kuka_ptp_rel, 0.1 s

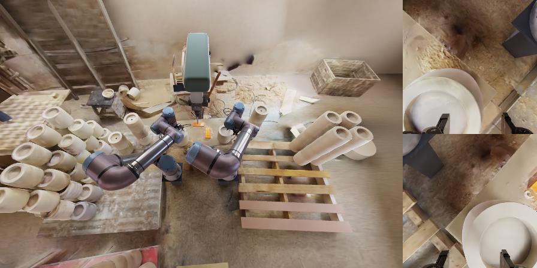R joints 57 -117 135 -108 -90 13, 305 -267 349, -1 0 -100, 71 70 0, 61. L joints 55 -126 139 -103 -91 -79, 265 207 351, 0 0 -100, -71 71 0, 62. Camera -356 -5 1403, 52 -1 -86, 0 -100 0

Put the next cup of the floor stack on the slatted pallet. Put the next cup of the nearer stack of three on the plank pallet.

R: PTP_REL {A1 0.10, A2 -0.04, A3 -0.01, A4 0.05, A5 0.00, A6 0.10}
R: GRIP(61.6)
L: GRIP(61.4)
